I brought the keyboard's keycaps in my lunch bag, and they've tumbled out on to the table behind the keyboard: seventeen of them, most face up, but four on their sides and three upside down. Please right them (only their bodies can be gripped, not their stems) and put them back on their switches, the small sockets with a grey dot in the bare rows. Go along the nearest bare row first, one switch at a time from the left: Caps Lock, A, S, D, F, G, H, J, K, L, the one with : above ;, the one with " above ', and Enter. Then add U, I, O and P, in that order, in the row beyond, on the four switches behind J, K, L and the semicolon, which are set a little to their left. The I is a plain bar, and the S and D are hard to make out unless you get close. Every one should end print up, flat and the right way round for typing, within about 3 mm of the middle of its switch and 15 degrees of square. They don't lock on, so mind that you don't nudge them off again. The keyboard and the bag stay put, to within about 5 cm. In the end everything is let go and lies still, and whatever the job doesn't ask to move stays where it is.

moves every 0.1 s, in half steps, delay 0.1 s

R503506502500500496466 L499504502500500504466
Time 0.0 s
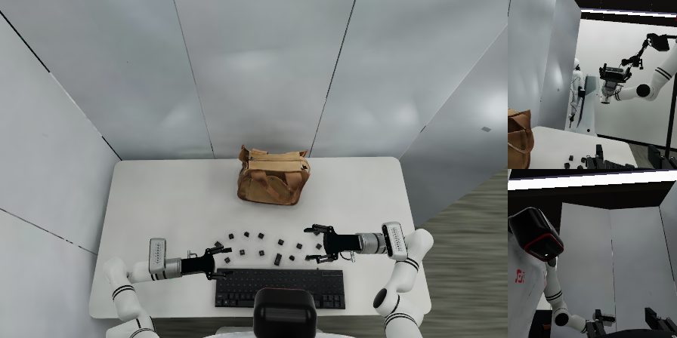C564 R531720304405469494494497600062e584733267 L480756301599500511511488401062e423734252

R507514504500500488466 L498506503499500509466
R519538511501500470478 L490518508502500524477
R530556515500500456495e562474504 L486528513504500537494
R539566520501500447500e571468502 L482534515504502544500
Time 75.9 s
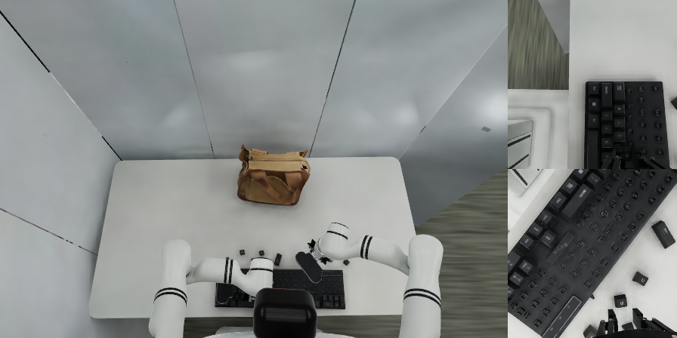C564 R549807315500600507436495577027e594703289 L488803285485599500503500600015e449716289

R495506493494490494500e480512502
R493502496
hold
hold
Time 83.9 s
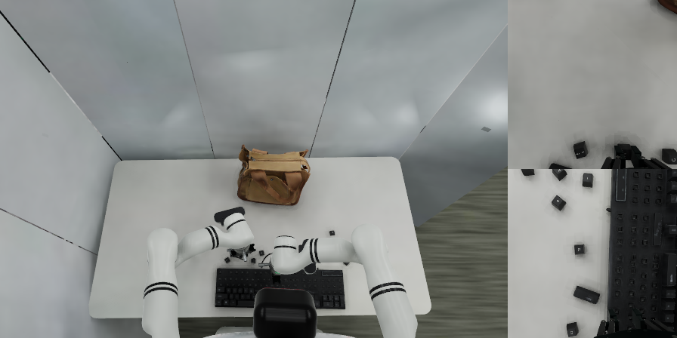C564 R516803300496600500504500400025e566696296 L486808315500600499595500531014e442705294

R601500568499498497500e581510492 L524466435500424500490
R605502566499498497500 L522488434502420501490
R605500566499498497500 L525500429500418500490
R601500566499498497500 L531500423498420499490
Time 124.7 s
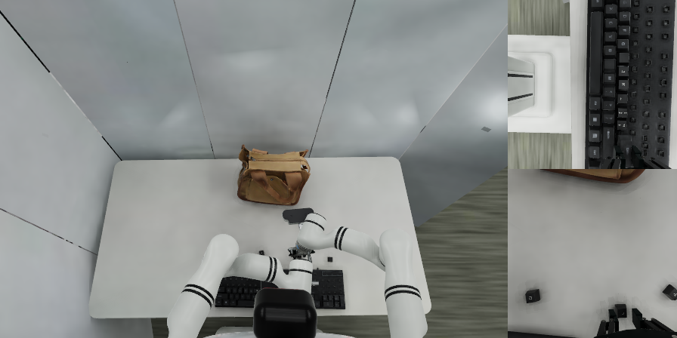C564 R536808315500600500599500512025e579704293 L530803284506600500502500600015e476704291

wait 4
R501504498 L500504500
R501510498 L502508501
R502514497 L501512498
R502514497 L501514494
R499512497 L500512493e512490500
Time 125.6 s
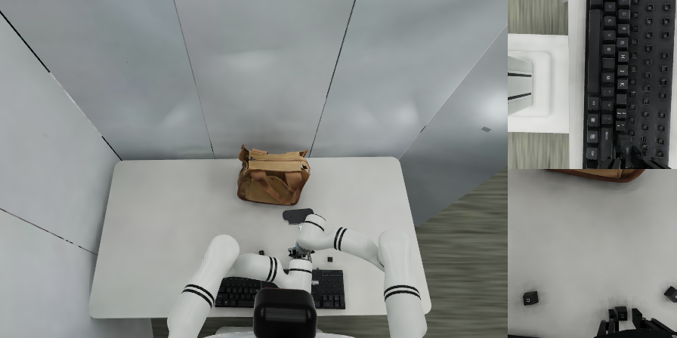C564 R536809315500600500599500512025e579704293 L530805285506600500502500600015e476704291

R499510497 L499508495e511486502
R499506497500500500481 L500502500500502500504
R501502498500500500481
R501502498500500500489
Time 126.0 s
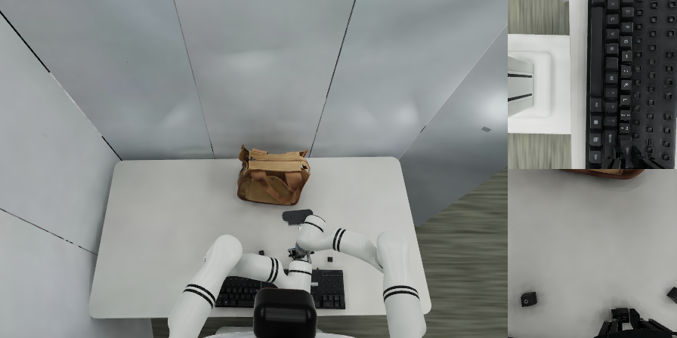C564 R536811315500600500599500512016e578705292 L530806284506600500503500600015e477703291

R501502498498500499493
R501502498498502499494
R501500498500502500493
hold
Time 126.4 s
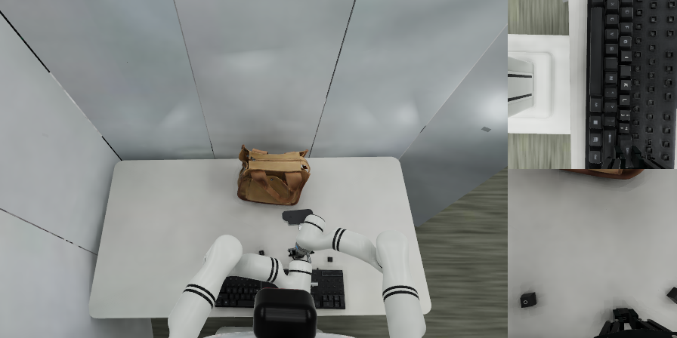C564 R536811315500600500599500511014e578705292 L530806284506600500503500600015e477703291

hold
hold
hold
L500500500500500500514
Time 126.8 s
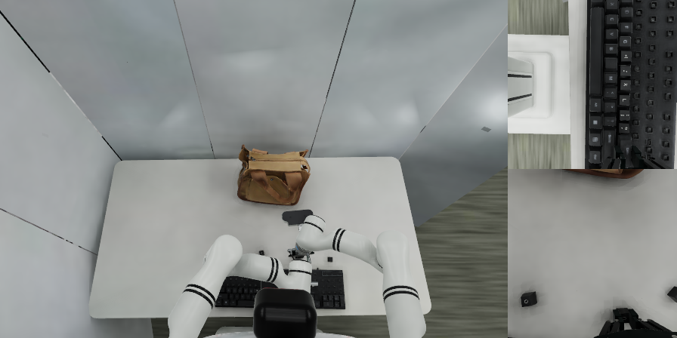C564 R536811314500600500599500511014e578705292 L530806284506600500503500600015e477703291

L500500500500500500505
L500488500
L500476500
L487456506502506501500
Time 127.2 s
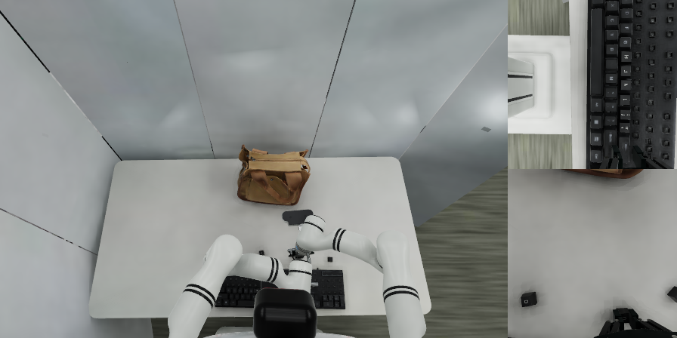C564 R536811314500600500599500511014e578705292 L530805284505600500503500600020e477701292

L474442513502512501500e478450526
L439460529502530501506e445458530
L409484542503546502506
L388498548502548504500
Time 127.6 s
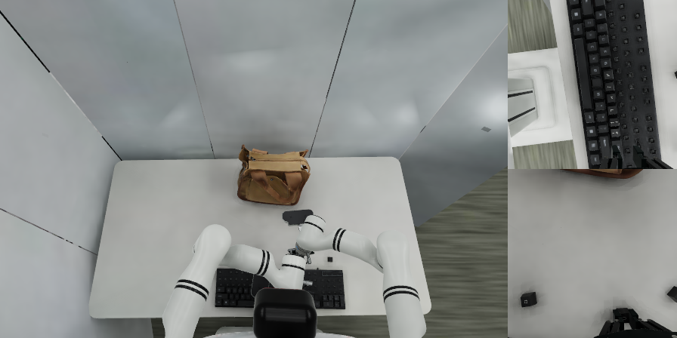C564 R536811314500600500599500511014e578705292 L522797286505600499522500598023e469694297

L391498548503550502500
R492488493500510500490 L388500546503550502500
R485476489500520500490 L389500544503550502500e389500495
R457458475500552500490 L388500546501550503500e389506484
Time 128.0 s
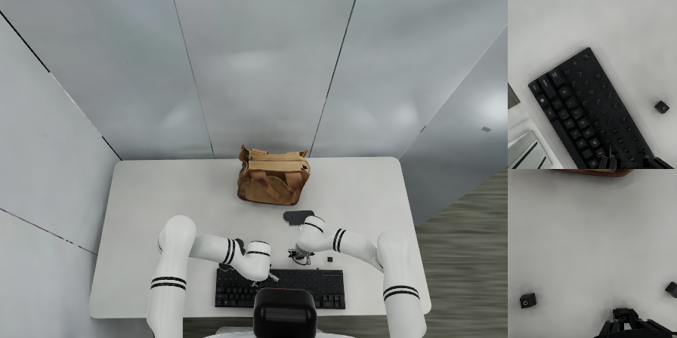C564 R536810313500600500600500505014e578705292 L499796295503600500559498581025e450690299

R433444463502584501490 L385500542501548503500
R416462449501594503490 L385500542501548503500
R418486445500600500490 L385500542501550503500
R415496439499600502490 L391502540501546503500e419496464
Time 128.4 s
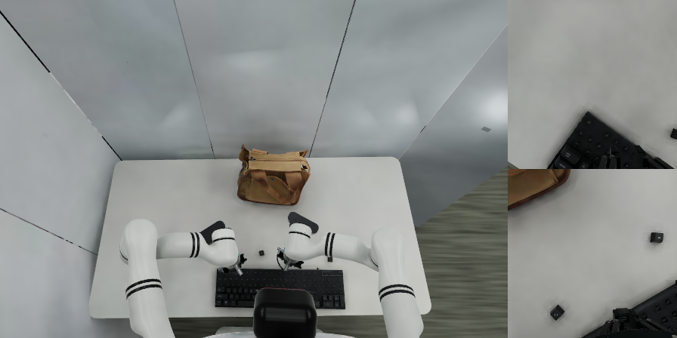C564 R524802306501600500582500443014e572704293 L477797303501600500587499550025e430689296

R411496439501598503490 L394506538501544503500e426506459
R416502442499596502490e431532476 L427508522501528503500
R418504443499592502490 L458504512500510500500
R444504458500560500490 L485502505
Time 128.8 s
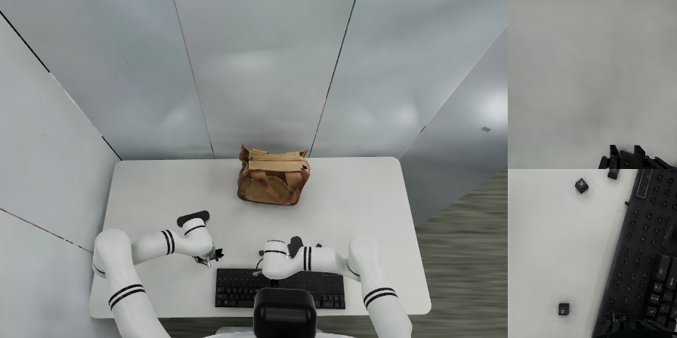C564 R508802295500600500519500402014e560709290 L460798310500600500597500524025e419688290

R463504472499528502490 L491500504
R486502492500512500490
R491498495e493490505
R494496499e496488507
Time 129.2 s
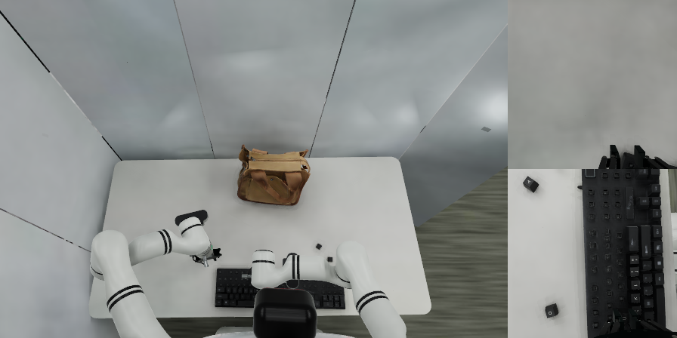C564 R502804290501600500497500400014e554712287 L458798310500600500597500523025e418688289

R495496501
R496498500
R496498500
hold
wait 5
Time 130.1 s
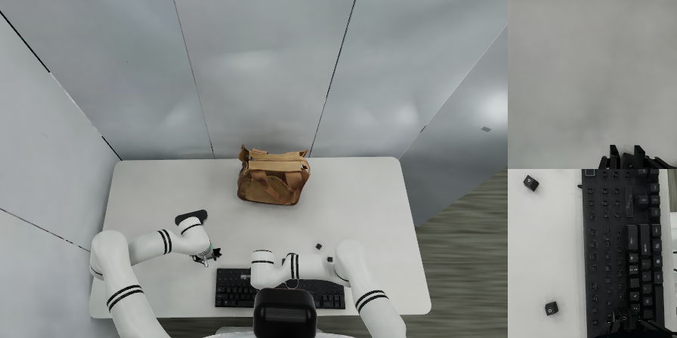C564 R502803290500600500497500400014e554711288 L458798310500600500597500523025e418688289

R500506500
R500510500
R501512498
R502514497e497490505
R500514496e496486507
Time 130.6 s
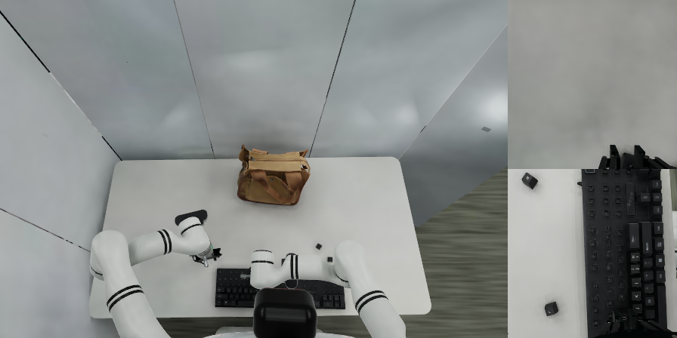C564 R502805290500600500497500400014e553711287 L458798310500600500597500523025e418688289

R497508501
R502504501500498500505
hold
hold
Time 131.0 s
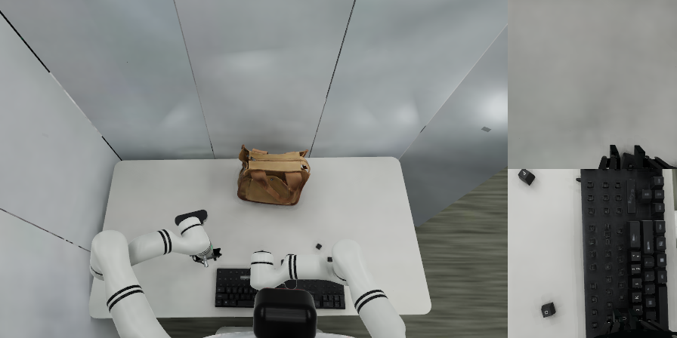C564 R501806290500600500498500400014e552709288 L458798310500600500597500523025e418688289

hold
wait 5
R500500500500500500514
R500500500500500500505
R500494500 L511498502
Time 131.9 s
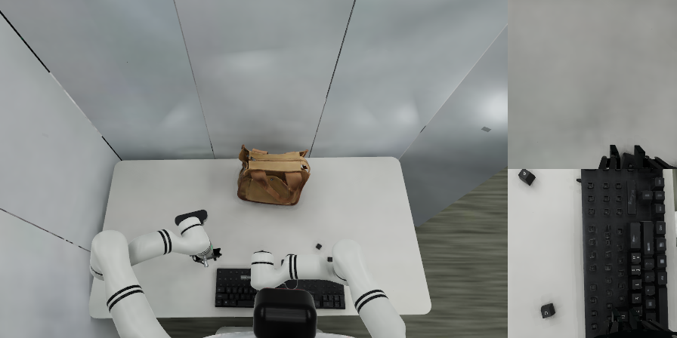C564 R502806289500600500498500400019e553709288 L458798310500600500597500523025e418688290

R500488500 L524496502
R513482505500492500500e510470518 L572494512
R526478511500482500500e523464525 L608494517e580530538
R562484532502458501507 L635504519e605542538
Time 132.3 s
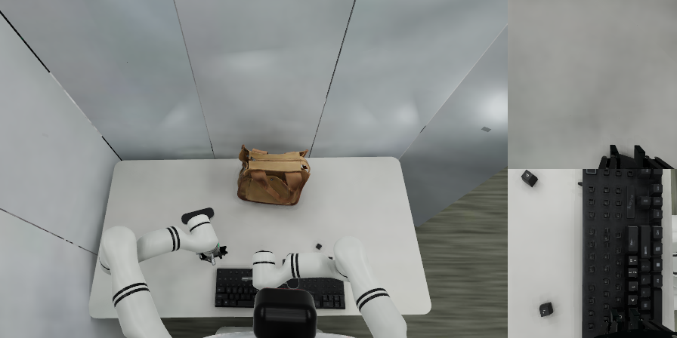C564 R503804289500600499503499400019e555707290 L467797312500600500597500525025e425689293

R592494540502438501507 L634520516
R615500549501434498505 L633542515
R613498548501432498500 L630560511
R616498547502432501500 L591550502
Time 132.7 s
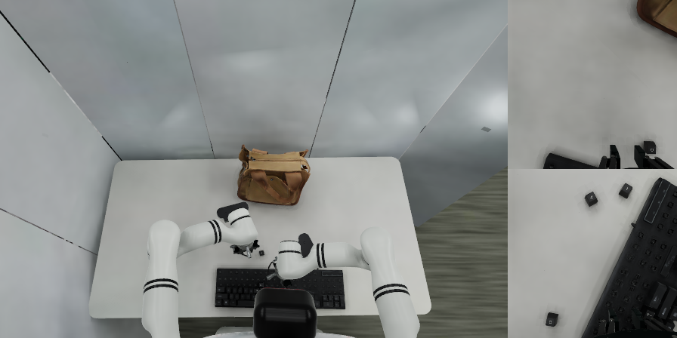C564 R522803296500600499550499413025e571701294 L492802318500600501597500525025e446697298

R616500547502432501500 L559530495
R618500548501432498500 L522514499
R615498544500432500500e590488474 L512504495
R610510541502434501500e580502466 L504500498
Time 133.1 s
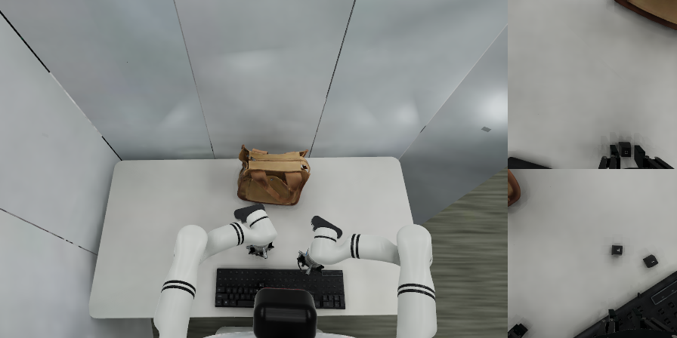C564 R544803305500600500588500453025e589696293 L502808318500600500597500524025e459703296

R612526538501440498500
R573526526500460500500
R539522516500482500500
R511512504500492500500
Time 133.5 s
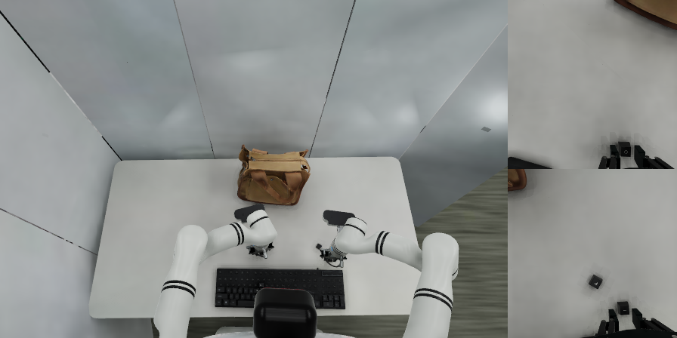C564 R563807311500600500599500490025e601696288 L502808318500600500597500524025e459703296

R504504500
Re503508495
Re503508495
hold
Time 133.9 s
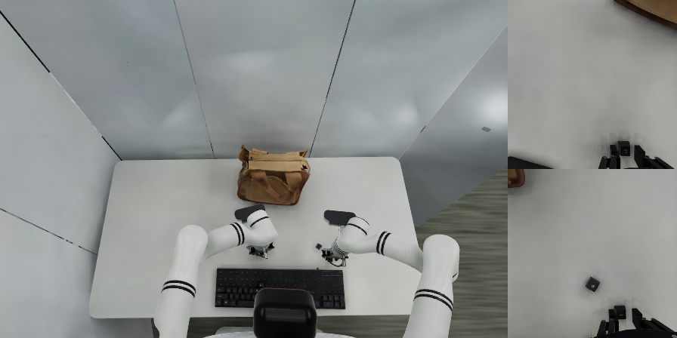C564 R564808312500600500600500492025e601697287 L502808318500600500597500524025e459703296

hold
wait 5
R500504500
R499510497
R500514496
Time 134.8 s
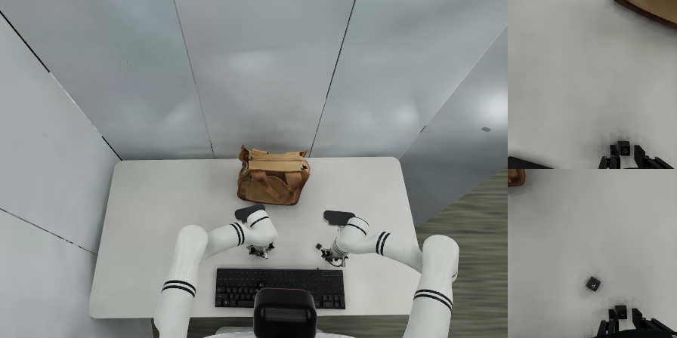C564 R564808312500600500600500492025e601698287 L502808318500600500597500524025e459703296

R502514497
R503512499
R501510498
R501506498500500500481
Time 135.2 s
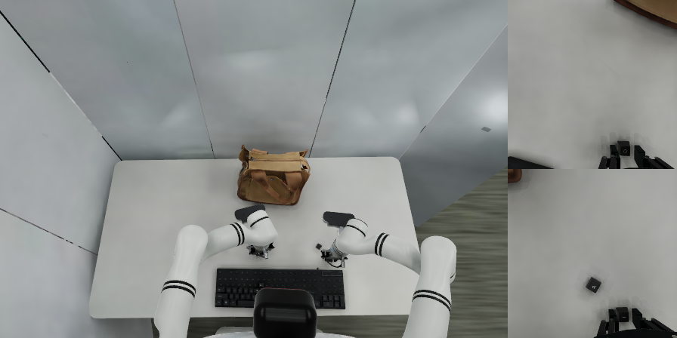C564 R564810311500600500600500492025e601699286 L502808318500600500597500524025e459703296

R501504498500500500481e504510493
R503502499500500500489e504510493
R502502497499500502494
R504502498500500500494
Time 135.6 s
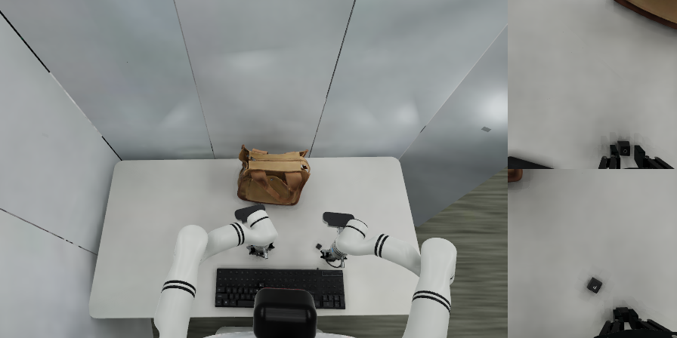C564 R563811312500600500600500492013e601701286 L502808318500600500597500524025e459703296

R504502498498502499494
hold
hold
hold
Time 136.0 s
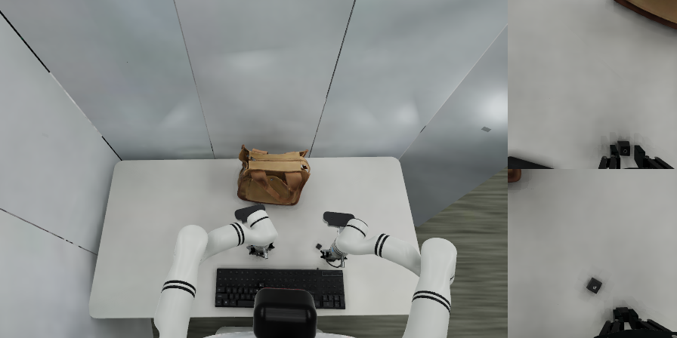C564 R563811312500600500600500491013e601701286 L502808318500600500597500524025e459702296

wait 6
R492490493500492500490 L488488497
R483476490500484500490 L474476497
R447458483500456500490 L426454496
R419446476503432499490 L388436490
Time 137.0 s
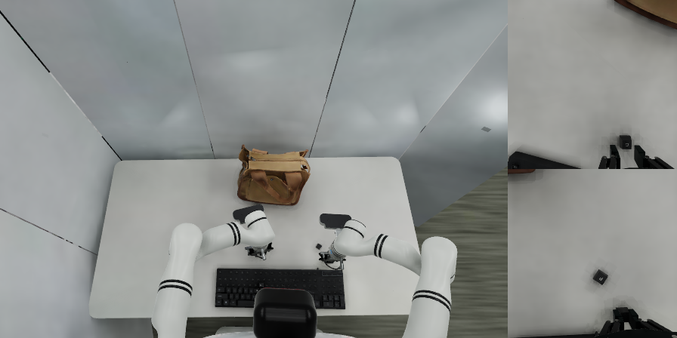C564 R560808309500600499600500502014e599699287 L500804316501600499597499522025e453700297

R394462468502420501490 L359454492
R396486464500416500490 L355480490
R391498460500414500490e416520521 L361498484
R389498460501414503490e410522515 L367504485
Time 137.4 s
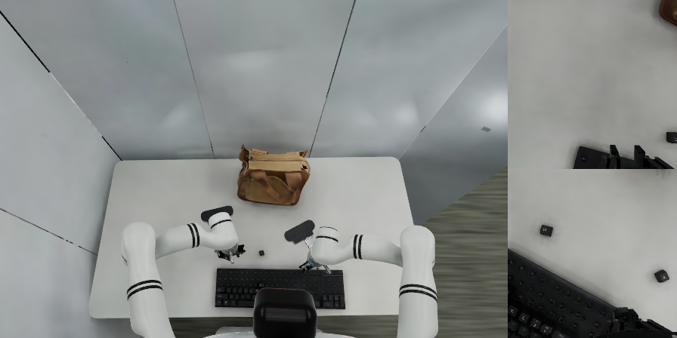C564 R541802302501600500583500556014e587697293 L475797312501600499598499522025e430693295

R387500459499416502490 L408506490e433500461
R389498460500416500490 L445506495e462506473
R394502456500420500490 L480502498
R399506459500424500490 L488500500
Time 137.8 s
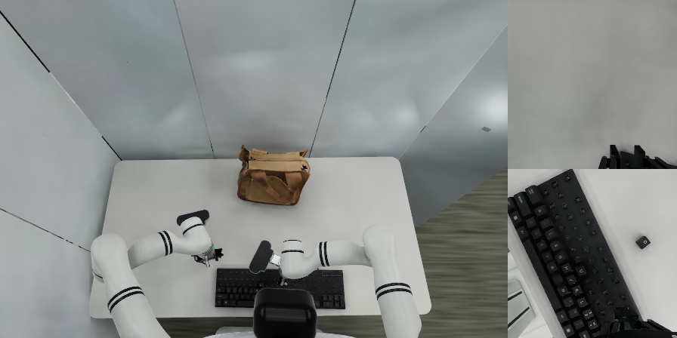C564 R519802295500600500535500594014e568699295 L459798310500600499597500523025e417691288

R429506470499448502490
R457502479499472502490
R482500494500488500490 L496500502
R490498497 L496500502
